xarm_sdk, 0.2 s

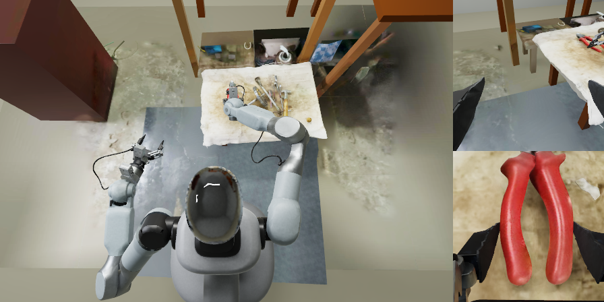R 745 -55 29, 64 1 -77, 4 -100 3, 68. L 418 327 216, 92 -27 -28, -28 -96 -2, 92. Camera -17 -34 1269, 33 1 -94, 1 -100 -1
right.set_servo_cartesian([745.1, -55.2, 28.8, 177.9, -39.8, 3.8])
right.set_gripper_position(628)
left.set_servo_cartesian([417.7, 326.8, 215.9, -176.9, -73.6, -19.5])
left.set_gripper_position(850)

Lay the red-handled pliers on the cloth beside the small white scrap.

right.set_servo_cartesian([744.4, -54.2, 19.9, 178.2, -39.6, 3.6])
right.set_gripper_position(249)
